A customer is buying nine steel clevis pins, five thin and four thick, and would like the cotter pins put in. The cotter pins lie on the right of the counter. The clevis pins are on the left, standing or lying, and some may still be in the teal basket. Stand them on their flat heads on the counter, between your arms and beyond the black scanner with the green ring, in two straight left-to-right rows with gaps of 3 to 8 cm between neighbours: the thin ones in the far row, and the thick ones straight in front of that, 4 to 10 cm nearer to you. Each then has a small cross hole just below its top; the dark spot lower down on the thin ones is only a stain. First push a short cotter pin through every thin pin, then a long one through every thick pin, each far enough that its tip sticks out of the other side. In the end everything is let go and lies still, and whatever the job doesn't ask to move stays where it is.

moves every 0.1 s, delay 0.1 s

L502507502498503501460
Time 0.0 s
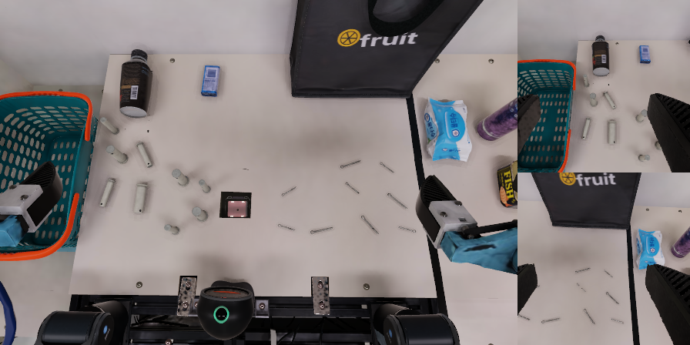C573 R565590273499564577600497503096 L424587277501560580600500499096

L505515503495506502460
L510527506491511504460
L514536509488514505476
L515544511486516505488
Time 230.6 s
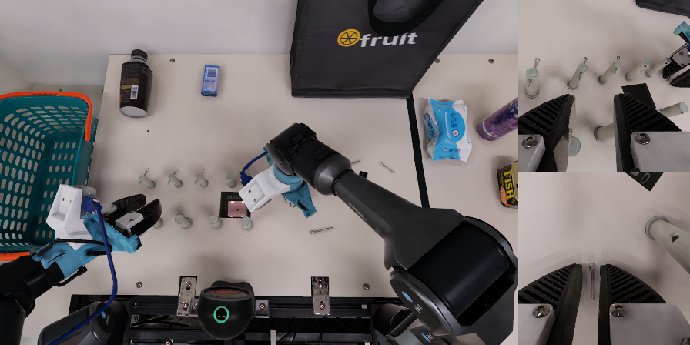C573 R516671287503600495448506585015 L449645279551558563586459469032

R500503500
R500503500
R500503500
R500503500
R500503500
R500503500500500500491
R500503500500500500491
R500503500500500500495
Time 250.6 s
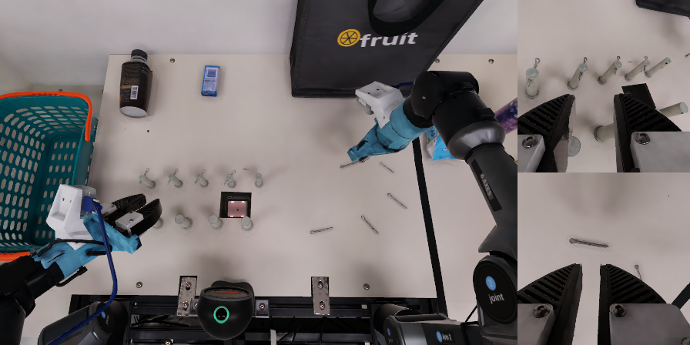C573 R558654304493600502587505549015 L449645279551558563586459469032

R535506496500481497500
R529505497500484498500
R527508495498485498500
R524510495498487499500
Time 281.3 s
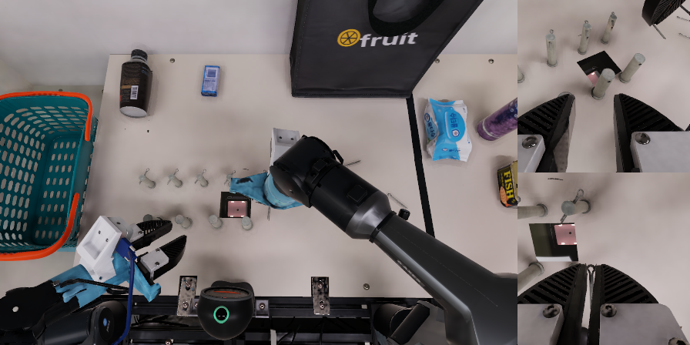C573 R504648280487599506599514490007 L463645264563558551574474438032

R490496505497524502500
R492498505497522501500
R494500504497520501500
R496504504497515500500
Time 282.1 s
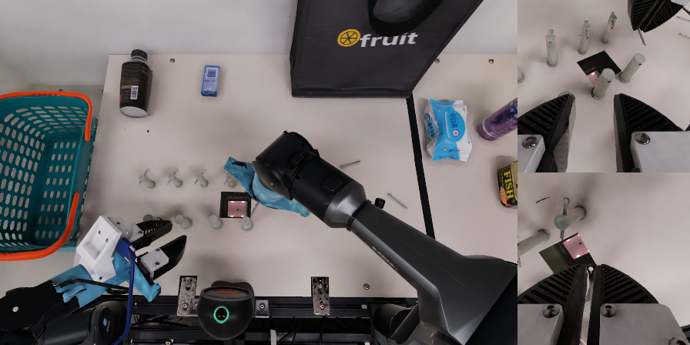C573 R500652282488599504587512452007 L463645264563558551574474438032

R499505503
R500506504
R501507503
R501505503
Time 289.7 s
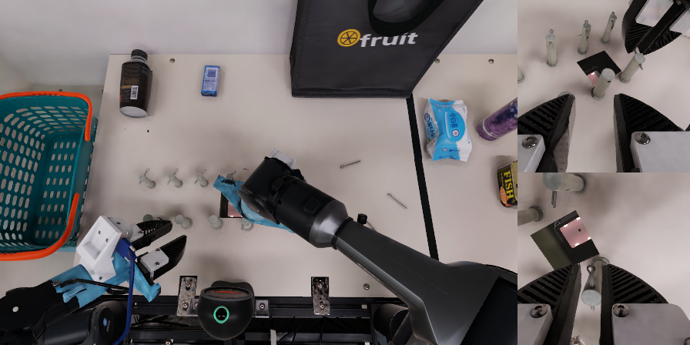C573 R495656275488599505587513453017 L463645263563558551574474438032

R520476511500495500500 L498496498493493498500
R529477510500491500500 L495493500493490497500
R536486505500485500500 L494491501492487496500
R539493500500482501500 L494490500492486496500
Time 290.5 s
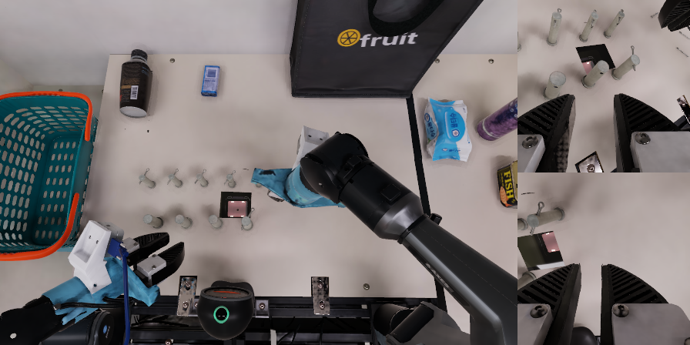C573 R515648280486599505597515481017 L462643259559562551581456461032

R540507491500479499500 L493488501493483492500
R540508490500479499500 L493487501494483491500
R539508490501479499500 L494487500494484490500
R539508489501478499500 L495488499494484489500
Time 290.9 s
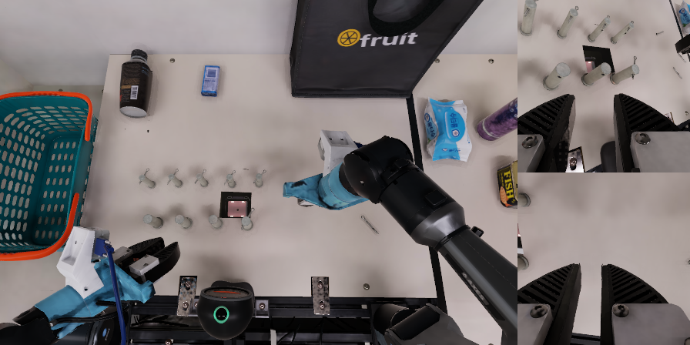C573 R528650278486599503599514504017 L460641258556562555581445480032

R538508489501478498500 L496488498493485489500
R538508489501478498500 L496488497493485488500
R537509488501479498500 L496487497493485487500
R538510487501479497500 L495488498494485486500
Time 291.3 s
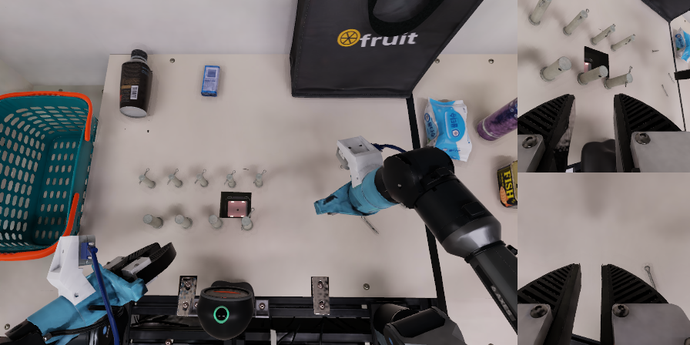C573 R541652276488599502595511529017 L459638256555560558575434498032

R537511486500479497500 L495489499495487487500
R536511487499479496500 L494488502496487488500
R524508490499486497500 L495489504499491492500
R521509490498488498500 L495489505500492493500
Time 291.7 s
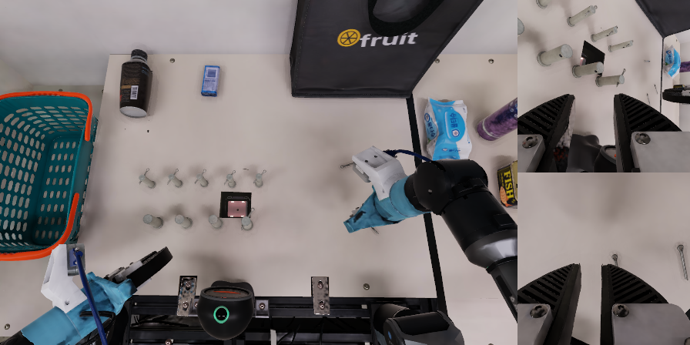C573 R553654273490599501586508550017 L459637254555558559565425514032

R520510489496490498500 L496489505501493494500
R517509490496491499500 L496489505501494495500
R513511491496492499500 L497490505502495496500
R510514491496494499500 L497490505502496497500
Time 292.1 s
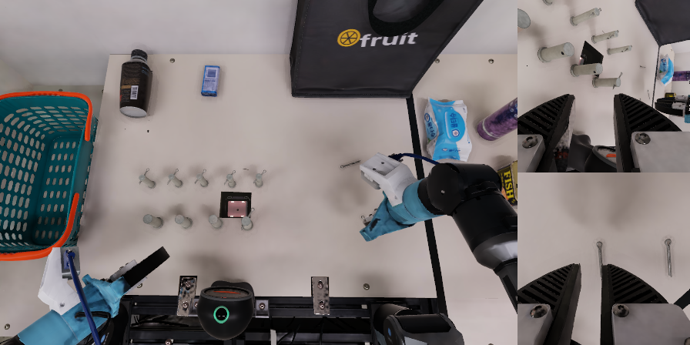C573 R559656271492600500581507559017 L458637253555557561559422520032

R509515491495496499500 L497490506503497498500
R508514493496497500500 L497491505503497498500
R506511497497498500500 L498491506504497498500
R503511498 L498491506504498499500
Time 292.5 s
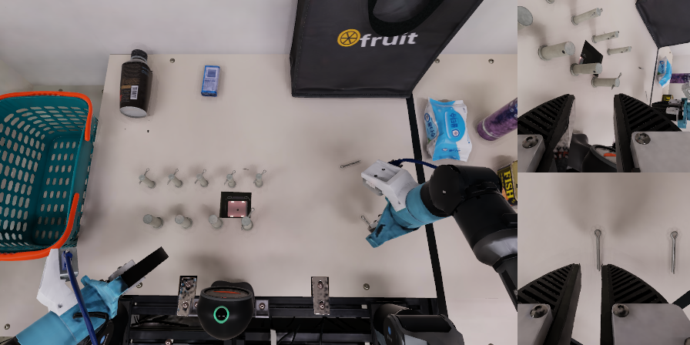C573 R562659268492600495577509563017 L458636253555557561557421522032

R501512499 L498492505503498499500
R501513498 L499494503
R501513498 L499498502
R501510498
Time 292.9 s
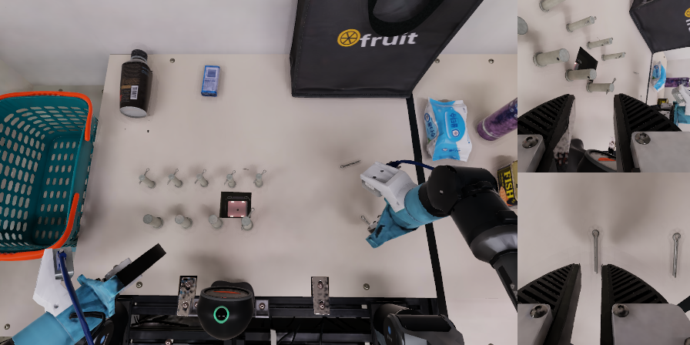C573 R562661268493600494577509564017 L457634255555554564556420520032

R501507499
R501505499
R501505498
R501505498
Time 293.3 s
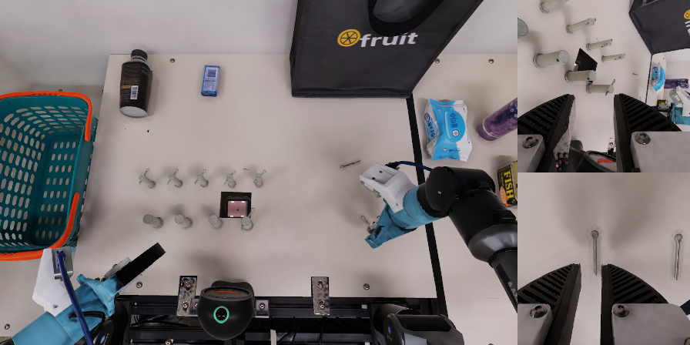C573 R562662268493600494576509564017 L457634255554554564556419520032

R501504498
R500503499
R500502499
hold
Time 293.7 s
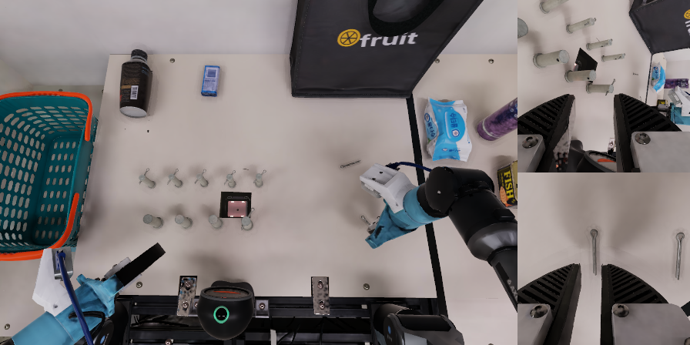C573 R562663268493600494577510563017 L457634255555554564556419520032

hold
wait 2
R494503506
R490506511
R490504511
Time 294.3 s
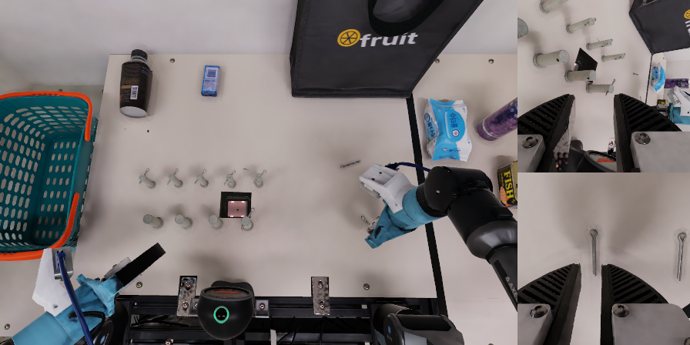C573 R562664268493599492577510564017 L457634255555554564556419520032

R491504513
R491505513
R491506513
R493503511
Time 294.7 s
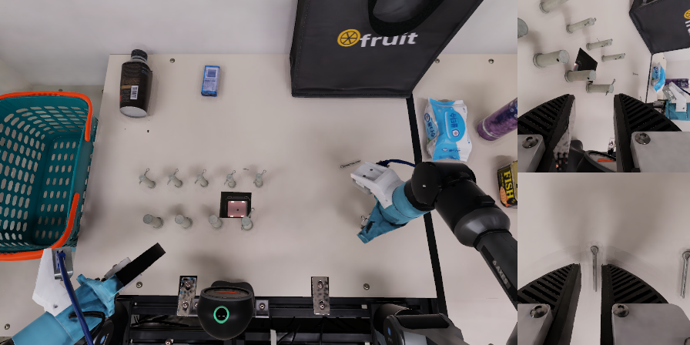C573 R560667270493599492576510564017 L457634255555554564556419520032

R495503509
R496504507
R496505506
R496503504
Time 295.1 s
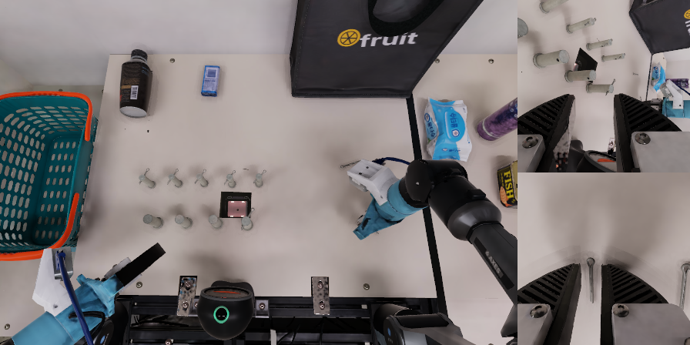C573 R559669272494600493576510564017 L457634255555554564556419520032

R496501502
R496500500
R496500499
R497500499
R497500500
R497503499499501500500
R498505497497501500500
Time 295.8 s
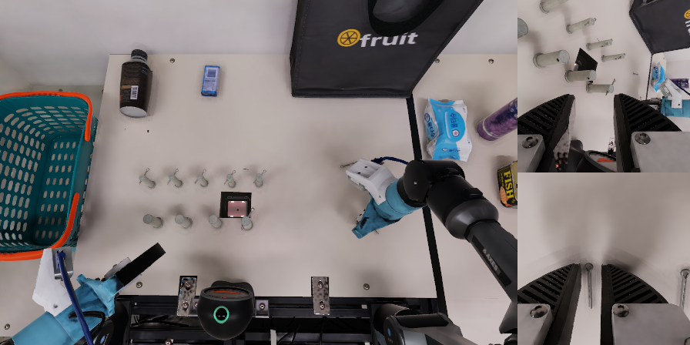C573 R559670273493600493576509564017 L457634255555554564556420520032

R499505497
R500503498
R500502498
R500502498
R500502498
R500502498
R500502498
R500502498
R499502498
R499502498499500500489
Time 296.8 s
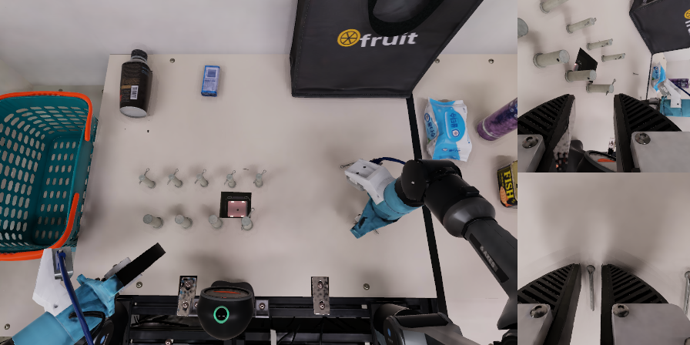C573 R558671273494599492577510563017 L457634255555554564556420521032

R500502498499500500489
R500502498499500500495
R500502499
R500502499
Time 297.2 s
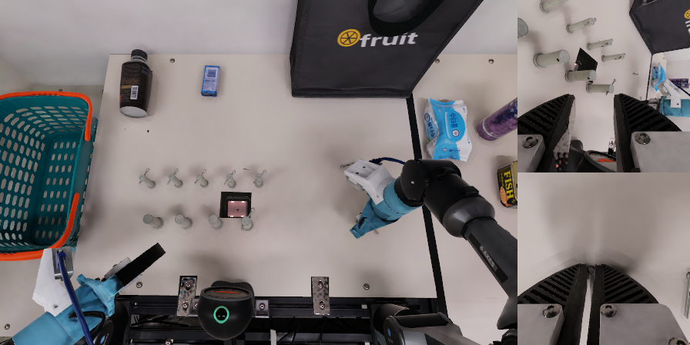C573 R558671273493599492577510563007 L457634255555554564556420521032

R501502499
R500491499
R499481499
R489471502500505501500
R479463506501509502500
R468466509501514502500
R462471509501517503500
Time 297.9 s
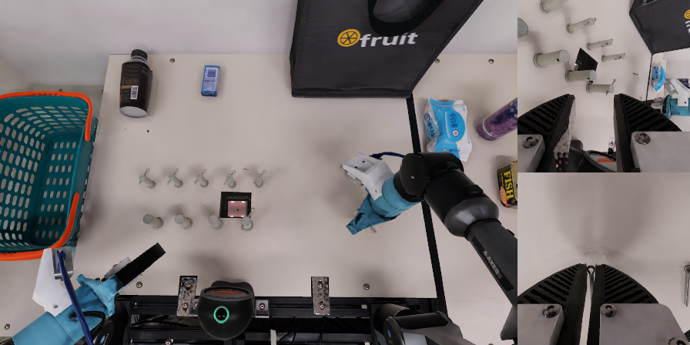C573 R554664273492599491580511558007 L457634255555554564556420521032

R469479507501515502500
R468481506500515503500
R465482507500516503500
R471485506500514502500
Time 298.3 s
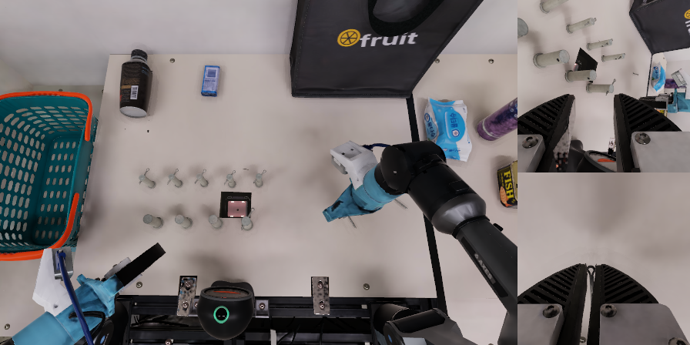C573 R543659276489599494589512544007 L457634255555554564556420521032

R468486506500515502500
R464486506499516502500
R470487506500513502500
R468486506500515503500
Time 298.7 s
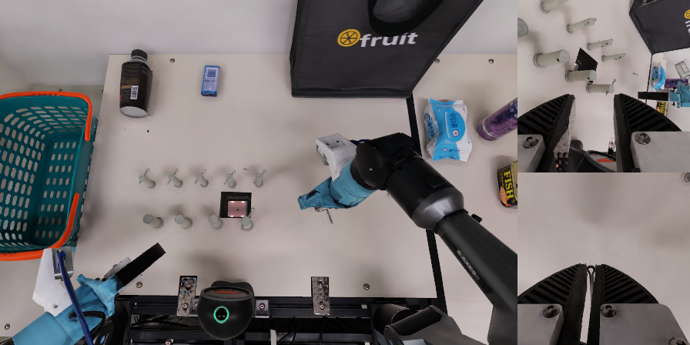C573 R532656278487599496595514528007 L457634255555554564556420521032

R465486506500516503500
R471487505500513502500
R468486505500514502500
R464485506500515502500
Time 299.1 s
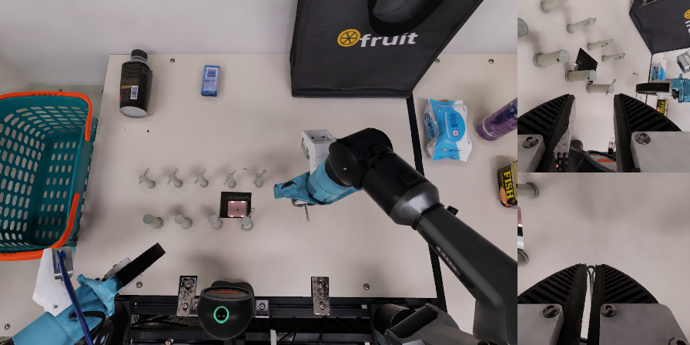C573 R522654280485599497598515513007 L457634255555554564556420521032

R470487505500514502500
R469487505500515502500
R466486505500516502500
R472487505501513502500
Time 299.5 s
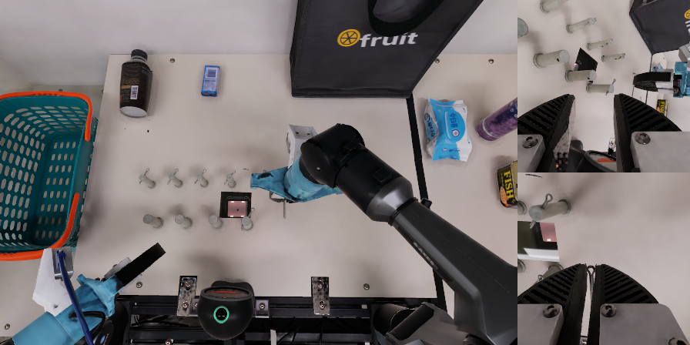C573 R510651281483598499598517496007 L457634255555554564556420521032

R470487504501514502500
R467487505501515501500
R474488506501513501500
R472488505501515501500
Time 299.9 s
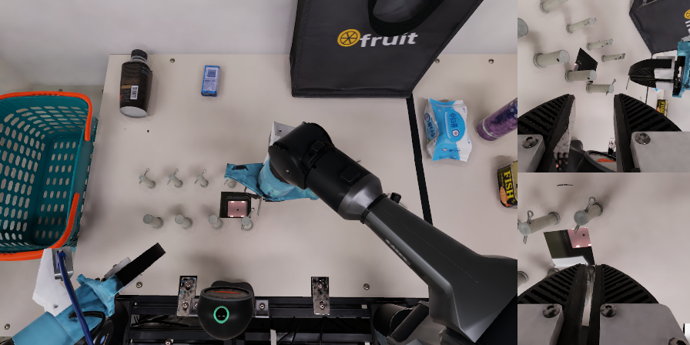C573 R499649282481598502596519480007 L457634255555554564556420521032

R470489505501515501500
R478490506502512501500
R479493504501512500500
R480496503501511500500
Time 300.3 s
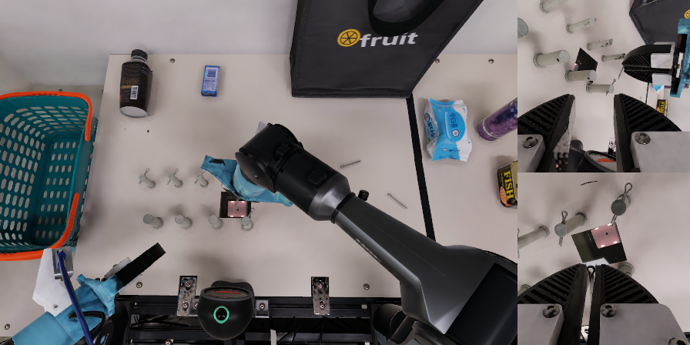C573 R489648283480598504591520465007 L457634255555554564556420521032

R484496504501509499500
R489500503501507499500
R494503503501504499500
R496504503501503499500
